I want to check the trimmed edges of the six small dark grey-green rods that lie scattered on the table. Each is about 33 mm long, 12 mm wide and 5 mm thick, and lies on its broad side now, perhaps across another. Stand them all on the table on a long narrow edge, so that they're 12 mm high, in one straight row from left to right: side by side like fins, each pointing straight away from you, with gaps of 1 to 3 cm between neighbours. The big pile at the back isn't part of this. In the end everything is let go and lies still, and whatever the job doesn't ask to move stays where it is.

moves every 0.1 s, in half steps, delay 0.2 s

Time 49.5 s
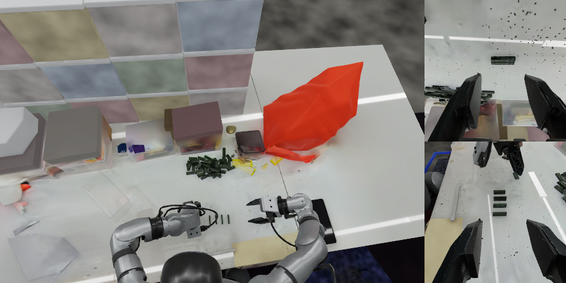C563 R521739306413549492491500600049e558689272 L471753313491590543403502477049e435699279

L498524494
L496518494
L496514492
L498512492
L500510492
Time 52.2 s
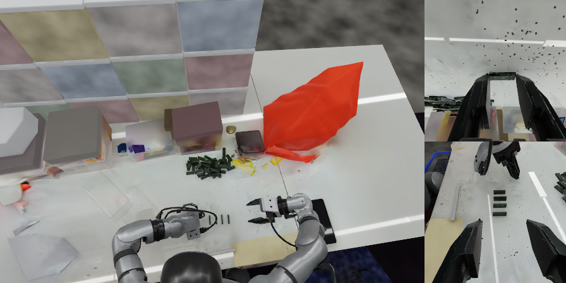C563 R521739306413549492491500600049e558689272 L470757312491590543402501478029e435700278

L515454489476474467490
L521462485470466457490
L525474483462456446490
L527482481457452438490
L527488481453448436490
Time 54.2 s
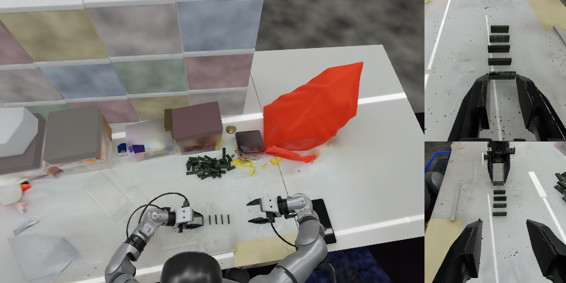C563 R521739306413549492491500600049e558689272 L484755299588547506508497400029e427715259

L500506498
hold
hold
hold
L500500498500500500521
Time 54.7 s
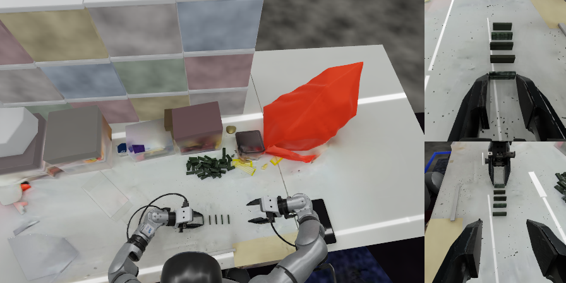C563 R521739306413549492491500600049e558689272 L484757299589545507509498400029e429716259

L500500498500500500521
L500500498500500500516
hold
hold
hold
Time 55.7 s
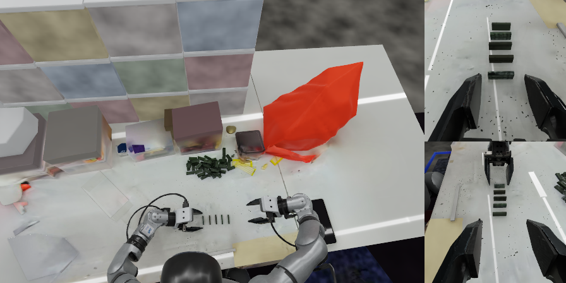C563 R521739306413549492491500600049e558689272 L483756299589546506508498400048e428715259

L466454506512514541500
L458464508516520553500
L444482507521524567500
L434494507521526575500
L426502509522526581500
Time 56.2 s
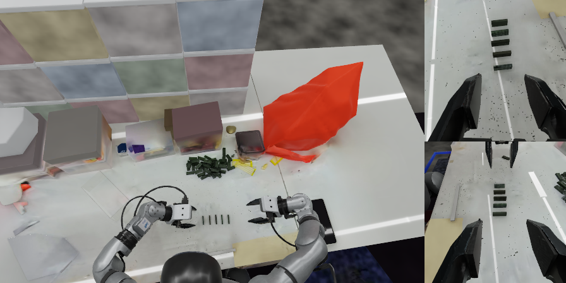C563 R521739306413549492491500600049e558689272 L477747300574567503498506400048e421706262

L421504512524526583500
L417506512524526583500
L417504514526526583500
L417510516526526583500
L417516518528526583500
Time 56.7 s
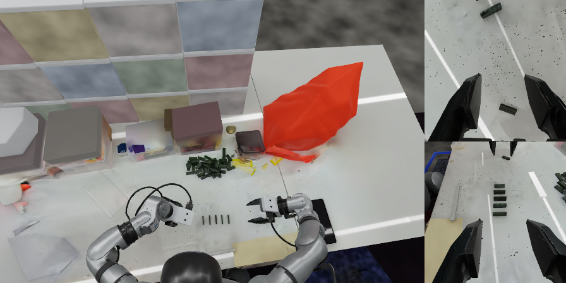C563 R521739306413549492491500600049e558689272 L463746301526597504470512405048e420696269

L427520519525524575500
L433522519523522567500
L449518518520516549500
L459512518516510537500
L477502517513506521500
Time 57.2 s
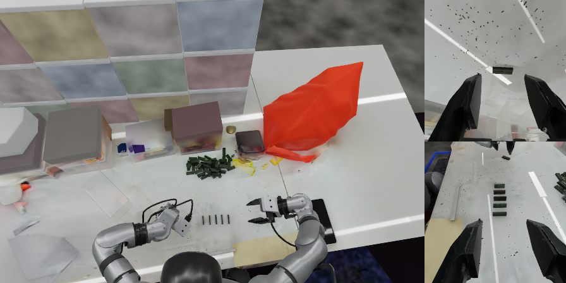C563 R521739306413549492491500600049e558689272 L449751301475595519447502415048e425693274

L489496518510502510500
L495492518508500504500
L499492516506500502500
L499492516506500500500
L499492514506500500500
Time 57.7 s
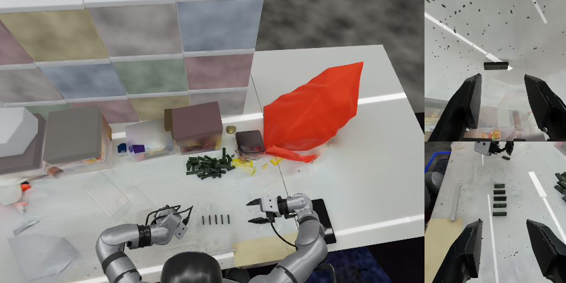C563 R521739306413549492491500600049e558689272 L445753302464590523444499417048e426694275

L501494512
L500494510
L502496506
hold
hold
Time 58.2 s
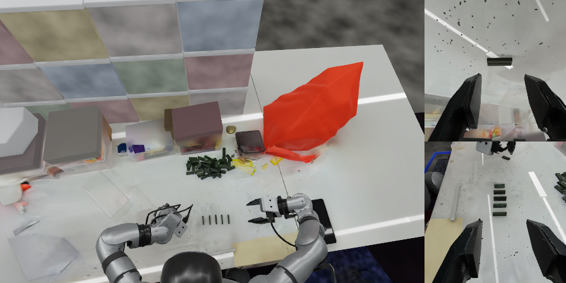C563 R521739306413549492491500600049e558689272 L444752303464590525444500417048e427694276

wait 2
L500514500
L500526500
L500532498
L498530496
L496522496
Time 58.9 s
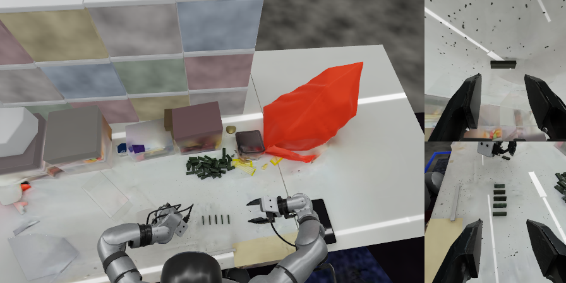C563 R521739306413549492491500600049e558689272 L445754304464590526444502417048e427695276

L496518494
L496512494e506496504
L496510492e504496504
L494508490
L496506492
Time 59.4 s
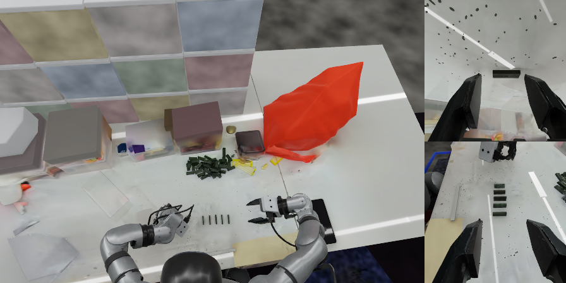C563 R521739306413549492491500600049e558689272 L445757305464590527444502417048e428697276

L498504492
L498504492
L498504494
L498502496
hold
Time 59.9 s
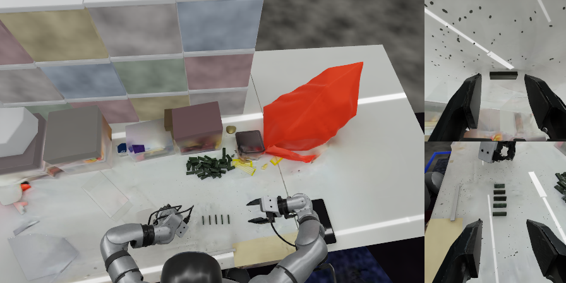C563 R521739306413549492491500600049e558689272 L445758304464590526444501417048e429697276

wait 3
L498500500500500500467
L500500500500500500467
L500502500500500500479
L502502500500500500486
L500502500500500500486
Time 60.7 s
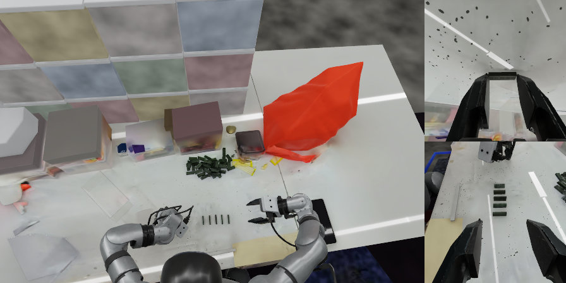C563 R521739306413549492491500600049e558689272 L445758304464590525444501417030e428696276

L500500500500500500486
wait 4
L500484500
L500468500
L510454498499496488490
L522448501495492478490
L538454498490486457490
L554462497487484443490
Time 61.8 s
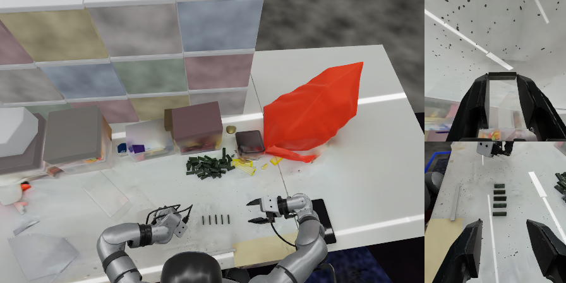C563 R521739306413549492491500600049e558689272 L445753303466591524446501416030e426694275

L564472495483478427490
L574480493480476419490
L576484498480472415490
L576482502482470413490
L574484503482470413490
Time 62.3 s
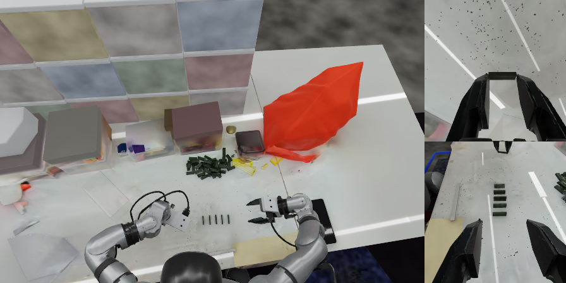C563 R521739306413549492491500600049e558689272 L454749300507599508463510408030e420693270

L572484505482470413490
L572492507482470413490
L574498505484470413490
L564502509486472421490
L554502511489476431490
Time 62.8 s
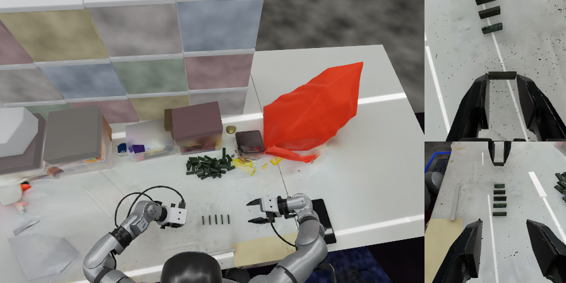C563 R521739306413549492491500600049e558689272 L468751298562578499492506401030e418701263

L537500514492482450490
L524500511496486462490
L510504508499492478490
L504510506501494488490
L502510506
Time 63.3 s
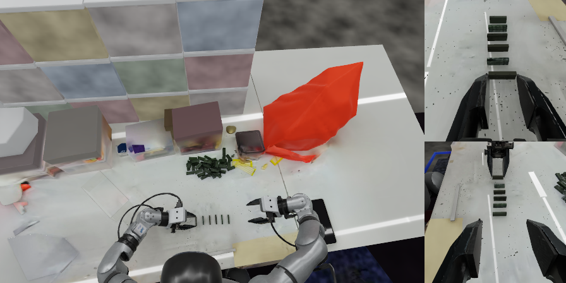C563 R521739306413549492491500600049e558689272 L478755298587548505507497400030e423711259

L502508504
hold
hold
hold
hold
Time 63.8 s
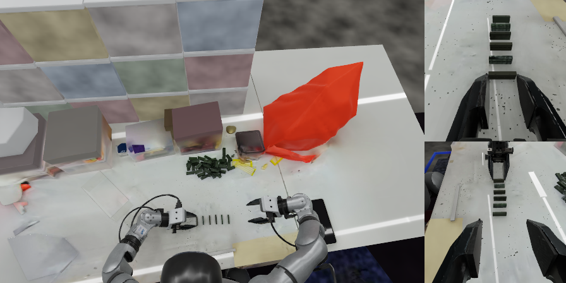C563 R521739306413549492491500600049e558689272 L478757298589545507509498400030e426714259

L500500500500500500520
L500500500500500500520
L500498500500500500515
hold
hold
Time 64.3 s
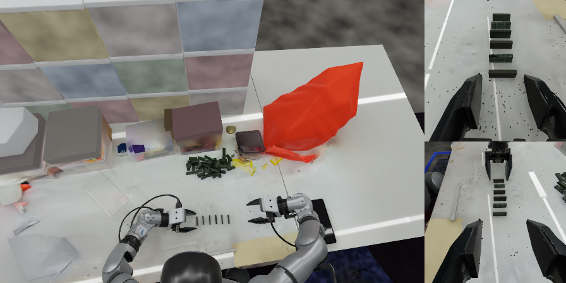C563 R521739306413549492491500600049e558689272 L478757298589545507509497400048e426714259

hold
hold
L500482500
L500466500
L486442499
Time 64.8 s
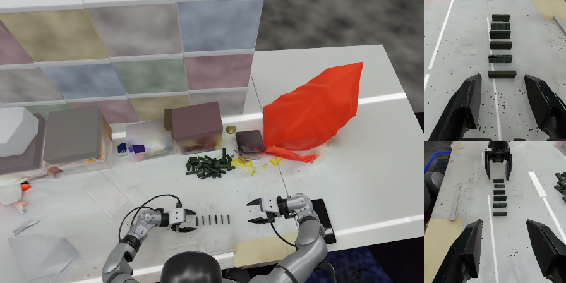C563 R521739306413549492491500600049e558689272 L478757298589545507509497400049e425713259

L474426499
L454420498
L444422495
L442438497
L448452500
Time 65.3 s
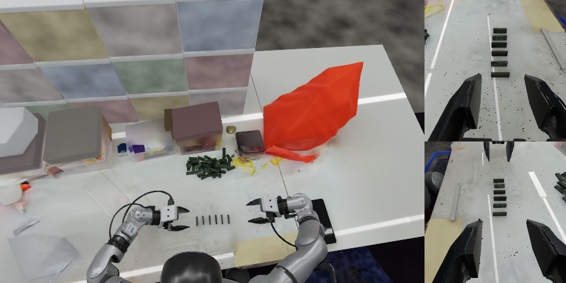C563 R521739306413549492491500600049e558689272 L471744298588547507509497400049e418706256

L472472503
L486484505
L494494506
L496496506
L496496506
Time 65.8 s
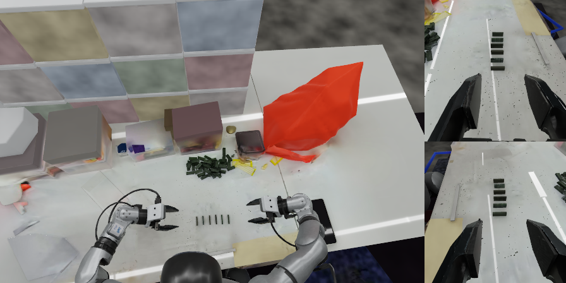C563 R521739306413549492491500600049e558689272 L464737297589545506508496400049e413701254

L496496506
L496498504
L496500502
hold
hold
hold
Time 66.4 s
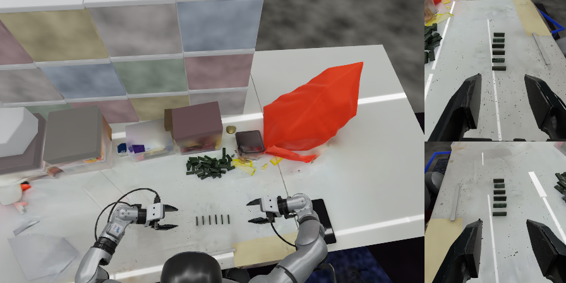C563 R521739306413549492491500600049e558689272 L463737298589545507509497400049e413701254

hold
hold
hold
hold
hold
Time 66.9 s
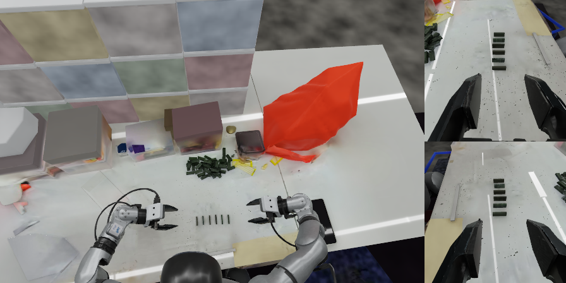C563 R521739306413549492491500600049e558689272 L463737298589545507509497400049e413701254

hold
hold
hold
hold
hold
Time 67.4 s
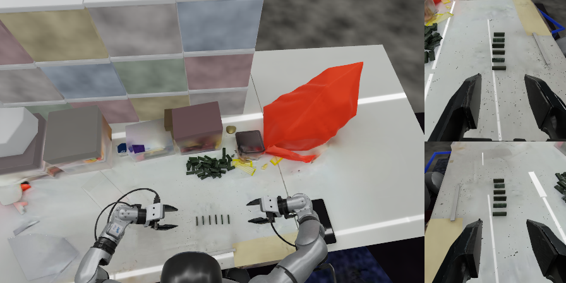C563 R521739306413549492491500600049e558689272 L463737298589545507509497400049e413701254

hold
hold
hold
hold
hold
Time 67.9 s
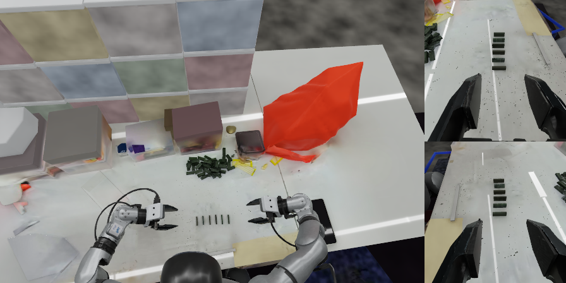C563 R521739306413549492491500600049e558689272 L463737298589545507509497400049e413701254

done
